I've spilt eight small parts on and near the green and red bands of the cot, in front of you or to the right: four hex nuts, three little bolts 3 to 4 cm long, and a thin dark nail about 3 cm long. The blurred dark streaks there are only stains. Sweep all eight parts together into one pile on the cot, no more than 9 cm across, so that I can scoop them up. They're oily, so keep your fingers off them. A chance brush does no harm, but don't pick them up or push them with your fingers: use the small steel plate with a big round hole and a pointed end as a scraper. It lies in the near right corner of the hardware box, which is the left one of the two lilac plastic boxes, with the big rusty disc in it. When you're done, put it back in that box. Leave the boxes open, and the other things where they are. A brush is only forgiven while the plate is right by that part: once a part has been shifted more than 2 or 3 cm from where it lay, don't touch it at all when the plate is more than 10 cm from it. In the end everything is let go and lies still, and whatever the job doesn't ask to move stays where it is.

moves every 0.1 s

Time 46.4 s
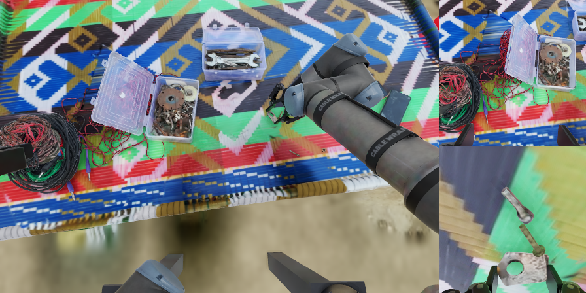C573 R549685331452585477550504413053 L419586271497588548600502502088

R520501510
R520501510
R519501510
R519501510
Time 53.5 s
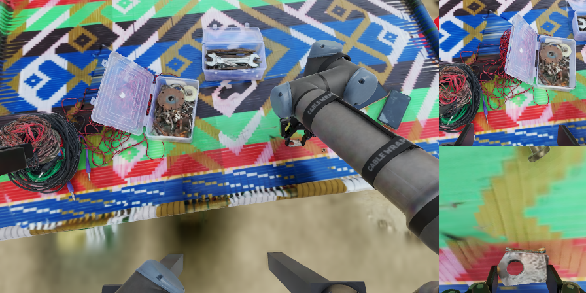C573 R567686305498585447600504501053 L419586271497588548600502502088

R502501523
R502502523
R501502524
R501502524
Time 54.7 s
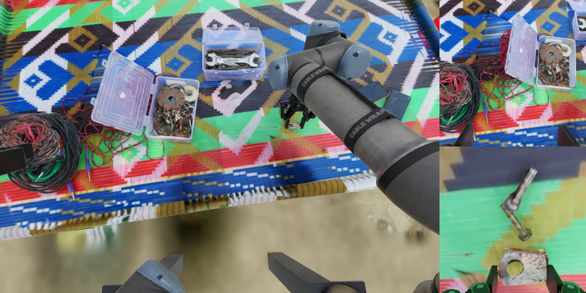C573 R568686322498585447600504501053 L419586271497588548600502502088

R501501518
R501501517
R501501516
R501502515
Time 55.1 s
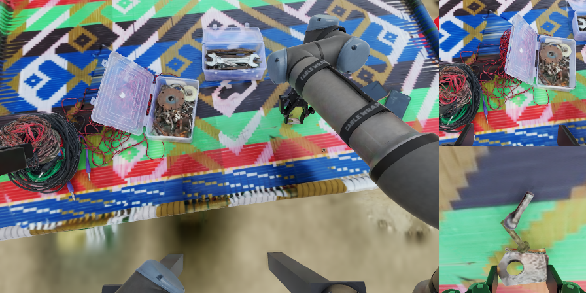C573 R568686326498585447600504501053 L419586271497588548600502502088

R501500510
R501499505
R501484499
R501470495
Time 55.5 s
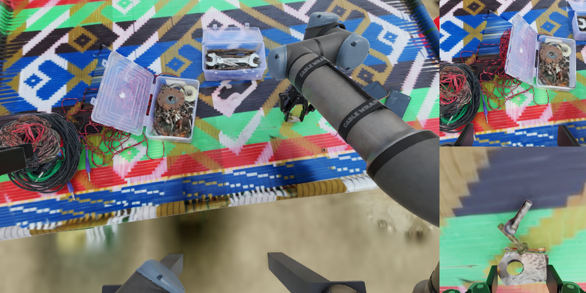C573 R568685327498584447600504501053 L419586271497588548600502502088

R500471496
R500476497
R500485499
R499492500
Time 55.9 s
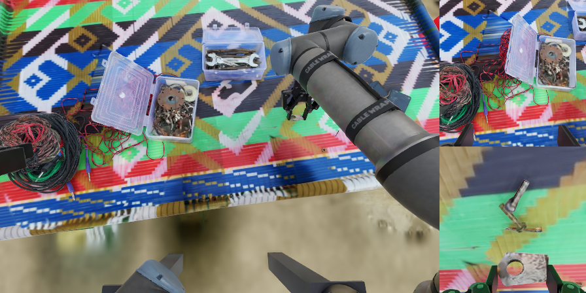C573 R568679326498584446600504501053 L419586271497588548600502502088

R499496501
R499498501
hold
hold
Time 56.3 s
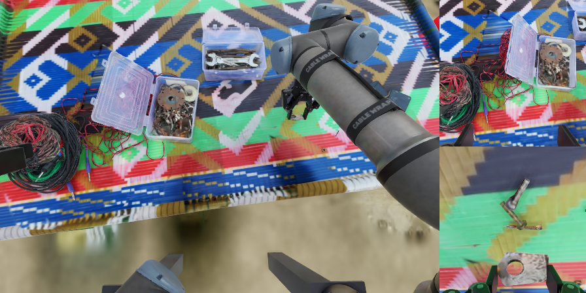C573 R568678327498585447600504501053 L419586271497588548600502502088

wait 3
R504501495500498500490
R515502484500491500490
R531504466501482500490
R549506446501472500490
R564508428501463500490
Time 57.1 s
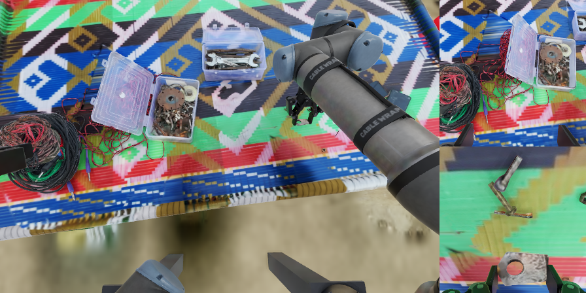C573 R574679320504585448599504514053 L419586271497588548600502502088

R575509416500458500490
R578510412499457500490
R572509417498460499490
R558507433498469499490
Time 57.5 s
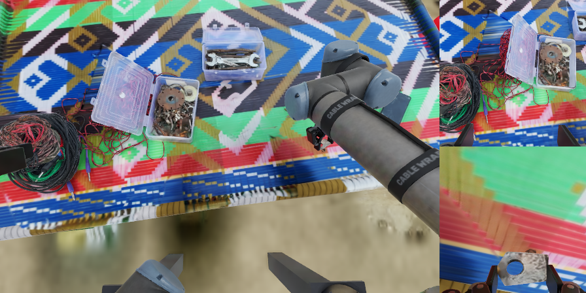C573 R592681300522585452588504547053 L419586271497588548600502502088

R539505454498479499490
R524503472499488499490
R513502485499493500490
R507502492500497500490
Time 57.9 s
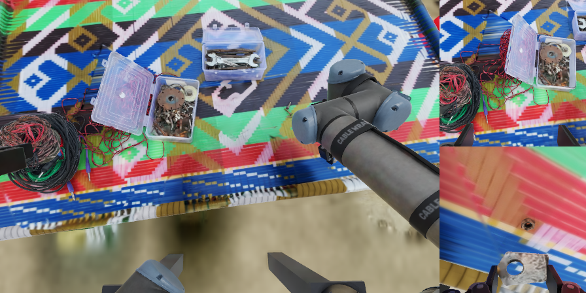C573 R599681292529584455581504558053 L419586271497588548600502502088

R503501496
R502501498
hold
hold
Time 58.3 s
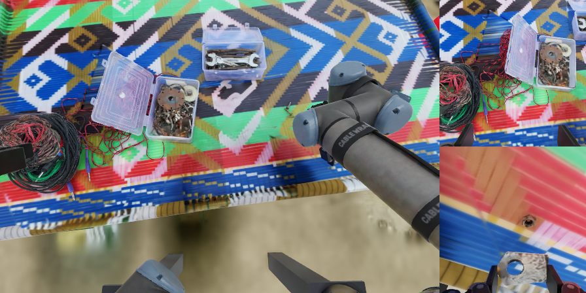C573 R600682291529584455581504559053 L419586271497588548600502502088

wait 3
R500505500
R500510500
R500513500
R500516500
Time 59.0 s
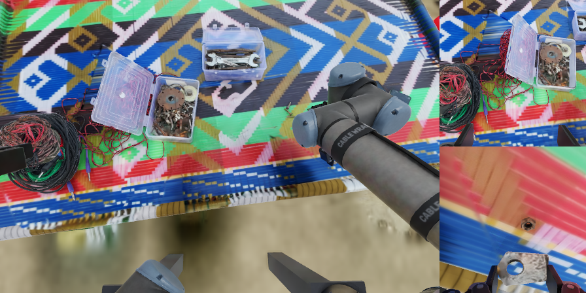C573 R600683291529585455581504559053 L419586271497588548600502502088

R498514502
R497511504
R494507509
R492504512
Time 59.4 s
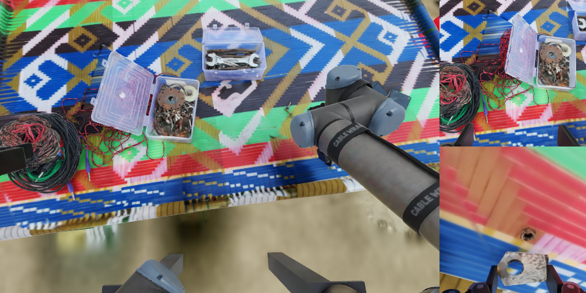C573 R599686292529585455581504559053 L419586271497588548600502502088

R489502516
R488501517
R488501518
R487501519
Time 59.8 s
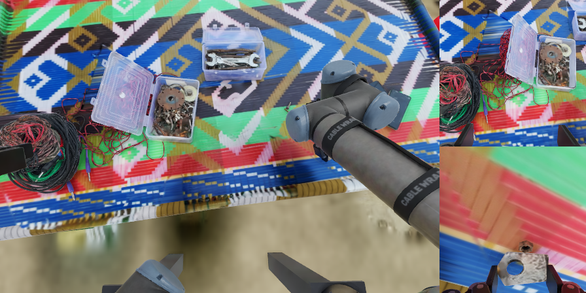C573 R597686296529585455581504559053 L419586271497588548600502502088

R487501519
R487501519
R487501519
R487501519
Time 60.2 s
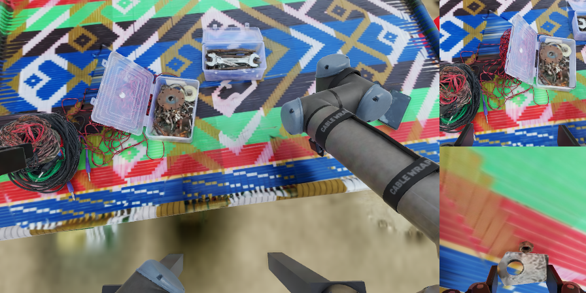C573 R594686300529585455581504559053 L419586271497588548600502502088

R487501518
R487500518
R487500518
R487500519
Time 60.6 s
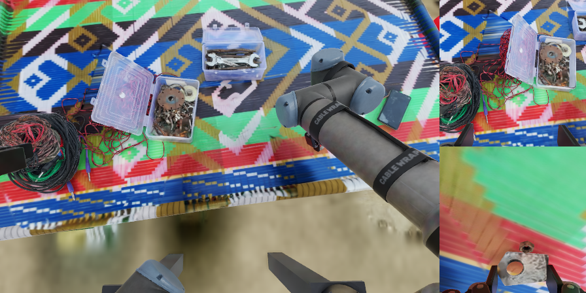C573 R591686305529585455581504559053 L419586271497588548600502502088

R487501519
R487501519
R487501519
R487501518
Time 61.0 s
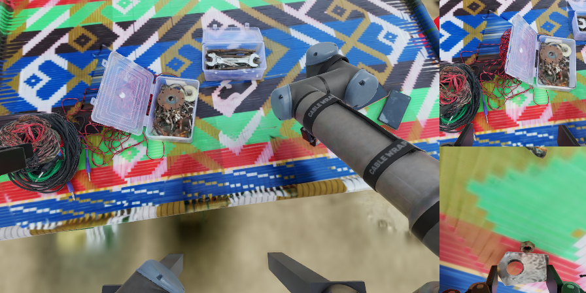C573 R588686309529585455581504559053 L419586271497588548600502502088

R487501518
R487501518
R487501519
R487500519
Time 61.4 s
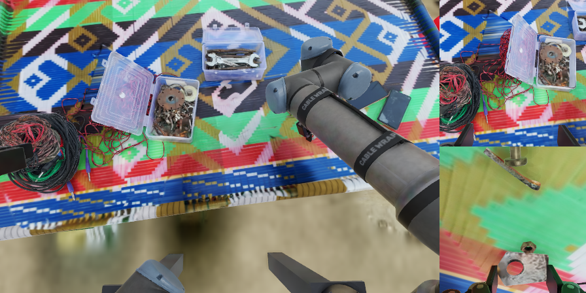C573 R586686314529585455581504559053 L419586271497588548600502502088

R487500519
R487500519
R487501518
R487501518
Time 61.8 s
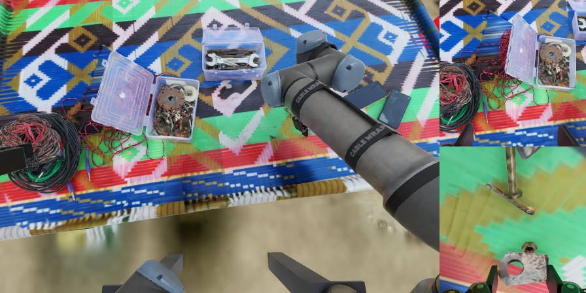C573 R583686318529585455581504559053 L419586271497588548600502502088

R487501518
R487501518
R487501519
R487501519
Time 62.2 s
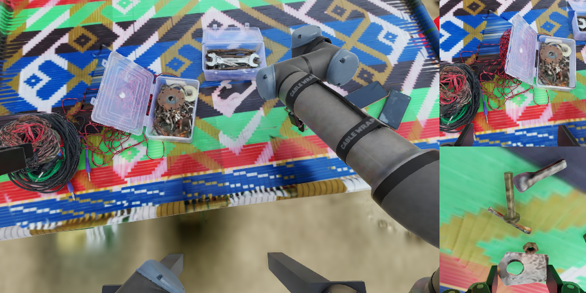C573 R580686323529585455581504559053 L419586271497588548600502502088

R488501518
R488501517
R490501514
R491501513
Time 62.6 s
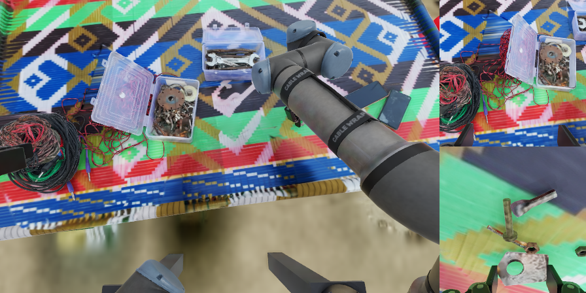C573 R577686327529585455581504559053 L419586271497588548600502502088

R491501512
R491501511
R493501509
R496499505
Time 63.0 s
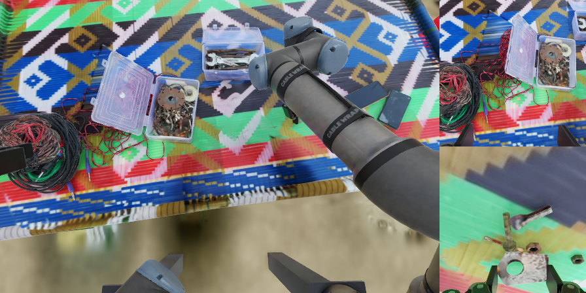C573 R576686330529585455581504559053 L419586271497588548600502502088

R498498501
R501487497
R502476494
R502476495
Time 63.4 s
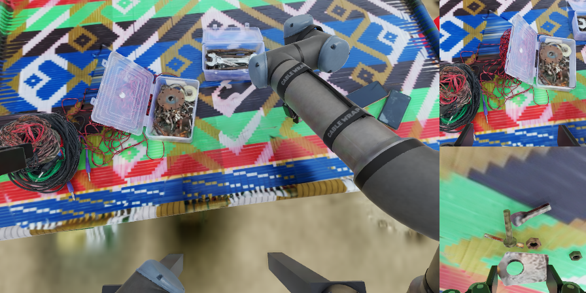C573 R576684329529584455581504559053 L419586271497588548600502502088

R501480496
R501488497
R500494498
R500497499
